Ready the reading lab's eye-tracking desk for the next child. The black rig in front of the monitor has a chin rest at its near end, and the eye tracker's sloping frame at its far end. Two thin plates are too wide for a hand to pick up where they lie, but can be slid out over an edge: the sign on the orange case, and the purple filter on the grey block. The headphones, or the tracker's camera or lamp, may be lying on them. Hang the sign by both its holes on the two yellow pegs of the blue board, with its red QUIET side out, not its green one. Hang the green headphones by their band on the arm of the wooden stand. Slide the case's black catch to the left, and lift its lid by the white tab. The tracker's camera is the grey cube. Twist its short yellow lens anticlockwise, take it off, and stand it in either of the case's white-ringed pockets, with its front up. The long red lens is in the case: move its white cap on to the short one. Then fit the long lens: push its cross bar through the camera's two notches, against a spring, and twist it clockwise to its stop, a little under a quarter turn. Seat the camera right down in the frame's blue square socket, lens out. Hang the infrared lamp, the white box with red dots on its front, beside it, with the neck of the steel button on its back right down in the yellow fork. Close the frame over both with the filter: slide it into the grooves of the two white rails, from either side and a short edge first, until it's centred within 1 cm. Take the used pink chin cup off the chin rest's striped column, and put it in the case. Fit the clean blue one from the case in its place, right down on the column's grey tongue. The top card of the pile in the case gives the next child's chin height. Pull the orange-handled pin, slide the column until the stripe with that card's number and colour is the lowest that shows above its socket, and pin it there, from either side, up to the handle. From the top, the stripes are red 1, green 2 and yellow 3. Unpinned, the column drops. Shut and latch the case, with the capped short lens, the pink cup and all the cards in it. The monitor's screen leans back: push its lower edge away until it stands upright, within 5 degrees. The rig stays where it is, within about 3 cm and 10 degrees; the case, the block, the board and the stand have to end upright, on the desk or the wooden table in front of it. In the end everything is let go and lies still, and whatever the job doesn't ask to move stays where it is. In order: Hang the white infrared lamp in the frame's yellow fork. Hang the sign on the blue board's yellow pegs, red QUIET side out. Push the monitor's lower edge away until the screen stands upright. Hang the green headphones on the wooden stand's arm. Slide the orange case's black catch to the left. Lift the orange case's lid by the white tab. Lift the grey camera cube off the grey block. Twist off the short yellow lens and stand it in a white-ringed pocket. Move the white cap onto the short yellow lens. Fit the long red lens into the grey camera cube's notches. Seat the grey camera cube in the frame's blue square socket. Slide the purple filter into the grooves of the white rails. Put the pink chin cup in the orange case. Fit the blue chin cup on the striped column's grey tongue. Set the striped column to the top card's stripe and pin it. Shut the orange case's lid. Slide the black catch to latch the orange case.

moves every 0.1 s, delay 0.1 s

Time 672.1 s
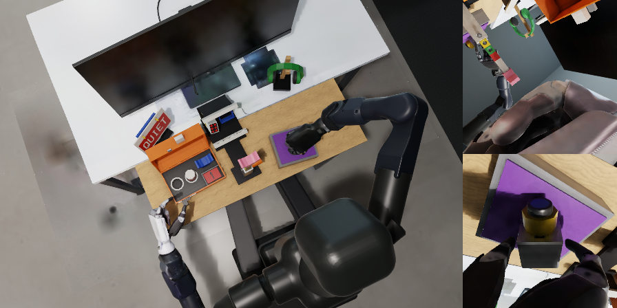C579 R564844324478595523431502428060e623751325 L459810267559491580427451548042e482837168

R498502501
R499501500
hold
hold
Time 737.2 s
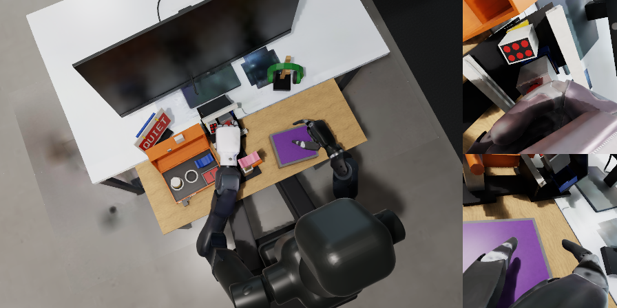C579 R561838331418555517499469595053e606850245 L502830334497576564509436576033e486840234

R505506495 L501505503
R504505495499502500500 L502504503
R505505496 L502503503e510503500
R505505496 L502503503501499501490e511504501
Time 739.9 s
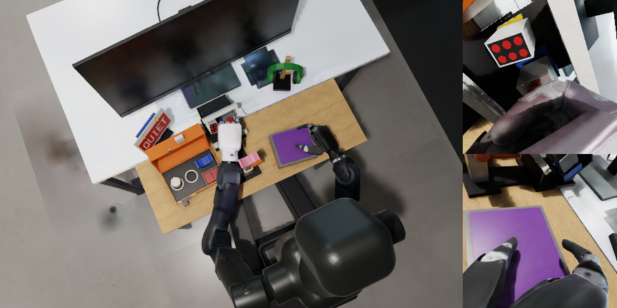C579 R565842328419556519503472596054e606850240 L503836340497574567511434574033e490841235

L497503504
L497503505
L497503504
L498501502
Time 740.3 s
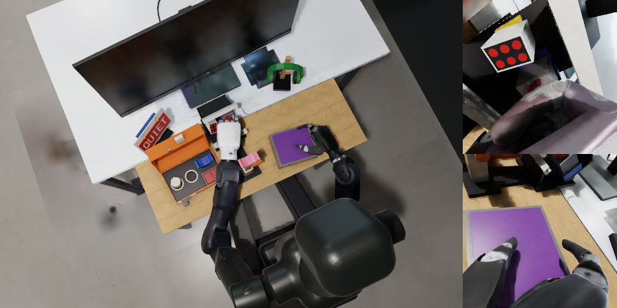C579 R565842328419556519503472596054e606850240 L502838341497574567511434574033e490841236

hold
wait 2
L499498501
hold
hold
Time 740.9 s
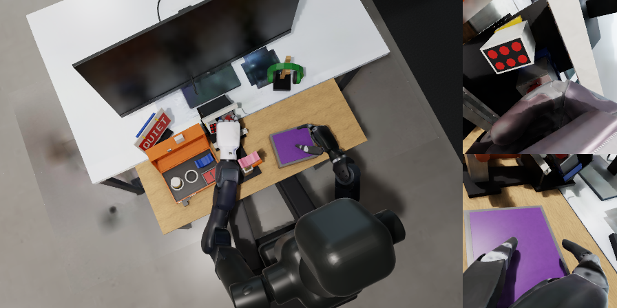C579 R565842328419556519503472596054e606850240 L502838341497574567511434574033e490841236

hold
L498502503
L497505505
L497506505
L497506505
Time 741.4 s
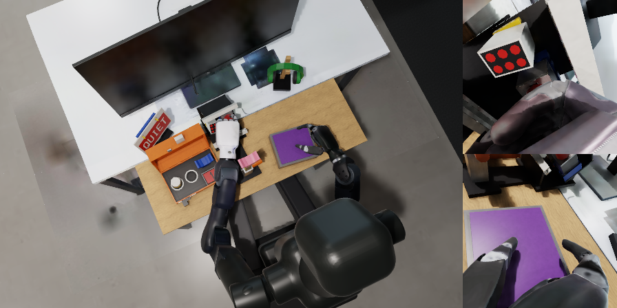C579 R565842328419556519503472596054e606850240 L501839343497574567511434574033e490840236

L498504504
L497504504
L497504505
L497505504
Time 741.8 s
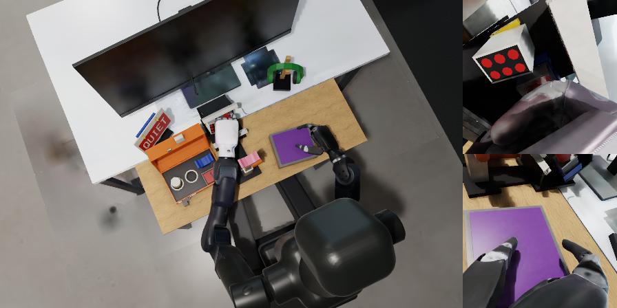C579 R565842328419556519503472596054e606850240 L500840344497574567512434574033e490840237

L498503503
L498503503
L498503502
L498503502
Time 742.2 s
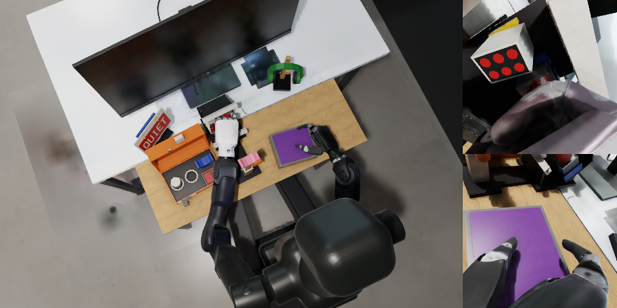C579 R565842328419556519503472596054e606850240 L500840345498574568512433573033e490840238

L498503501
L498503501
L498503502
L498503502
L498503501
L498503501
L498503501
L498503501
L498503501
R502509508 L499502501500500500519
R504517516 L500500500500500500519
R503516512 L499500500500499500513
R501509505 L499503499
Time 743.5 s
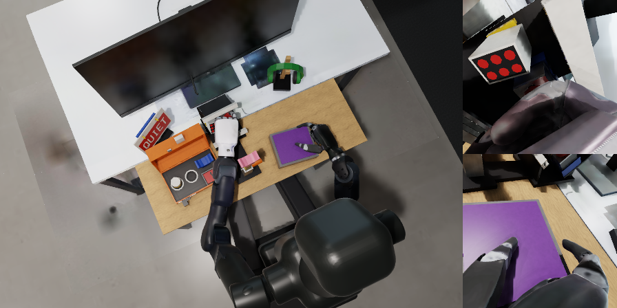C579 R565846331419555519504473596054e606850240 L500840345498573568512433573038e490840238

R500506501 L500504499
R501507501e509500500 L500504499
R507506502e514500502 L501501496
R513506502 L502498493
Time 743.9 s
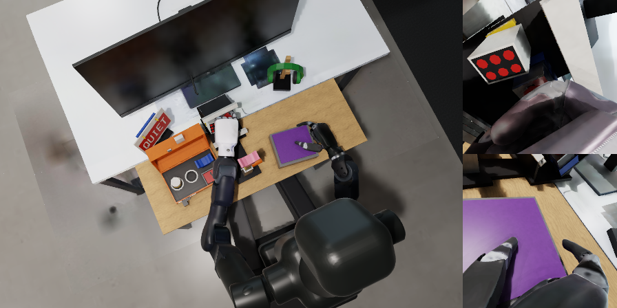C579 R565846332418554520504471596054e608850241 L500839345498573568512433573039e490840238

R518506504 L503487485
R520506505 L504481479
R520505506 L500476476501502499500
R519506505 L494477474502504498500
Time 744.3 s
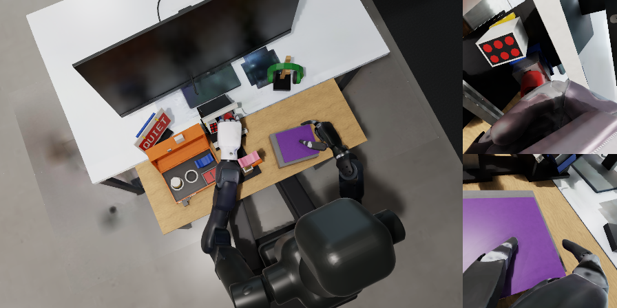C579 R570846333418553520504471596054e612850242 L503832340500573569512432572039e489840235

R514506503 L490484480501503499500
R513506503 L482487483503505498500
R514506503 L478488485504509496500
R514506503 L471489485504507497500
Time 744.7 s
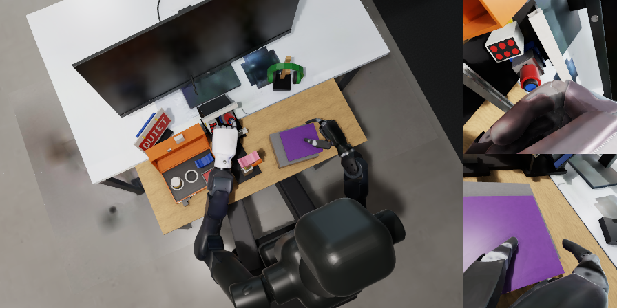C579 R574846335418553520504470595054e615849244 L500823333509569572514427567039e482840231

R510506501 L478495490502503499500
R506489500 L480489485503508499500
R504472500 L477478478506514497500
R503475501 L477486484504507500500e464481482
